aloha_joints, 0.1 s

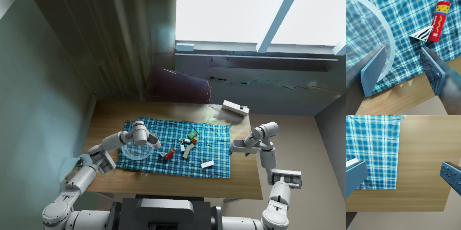R joints -49 57 78 -101 46 132 22, 406 -419 134, 0 -1 -100, -1 -100 1, 94. L joints -141 -96 153 -88 -47 105 -45, 431 116 134, 1 -13 -99, -50 -86 11, 42. Camera 22 -21 1288, 49 1 -87, 4 -100 1
[-2.453, -1.668, 2.666, -1.535, -0.819, 1.833, -0.781, 0.45, -0.856, 0.999, 1.363, -1.768, 0.800, 2.307, 0.382, 1.00]

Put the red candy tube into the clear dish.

[-2.406, -1.793, 2.692, -1.349, -0.733, 1.731, -0.653, 0.43, -0.856, 0.999, 1.363, -1.768, 0.800, 2.307, 0.382, 1.00]
